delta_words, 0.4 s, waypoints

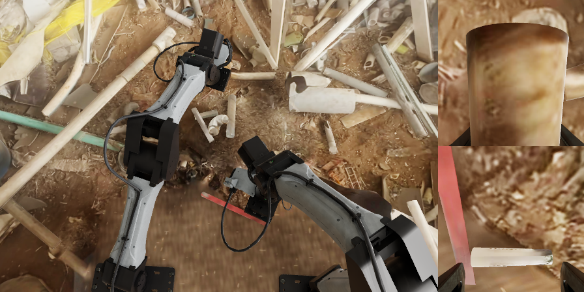R 111 770 153, -1 100 -5, 42 5 91, 72. L -11 778 547, 20 86 47, 92 0 -38, 50. Camera 801, -1 93 38, 100 1 0

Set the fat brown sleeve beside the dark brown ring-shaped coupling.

R left 4 up 59 away 17 tipaway 0 L left 27 up 62 near 62 tipaway 1 close 42
